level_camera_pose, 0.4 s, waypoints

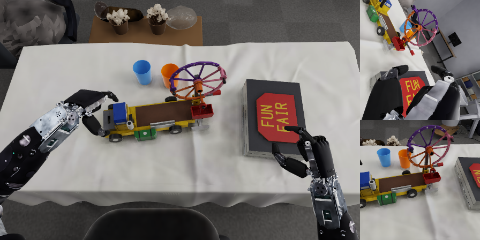R 257 571 214, -60 22 77, 37 -77 52, 44, tips 28 8 146, 17 73 142, 2 26 75, -14 30 76, -32 34 79. L -196 619 297, 37 92 12, 18 -20 96, 85, tips -16 -5 142, -7 101 136, 6 33 70, 22 35 69, 39 39 69. Camera 772, 0 91 42, 100 0 0
R564643303440522577537423552044t500500500i500500500m500500500r500500500l500500500 L451655324537592512518480596085t500500500i500500500m500500500r500500500l500500500

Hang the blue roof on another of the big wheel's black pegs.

R564643303440522577537423552050i500499500 L447663331561579507492497600091t500501500
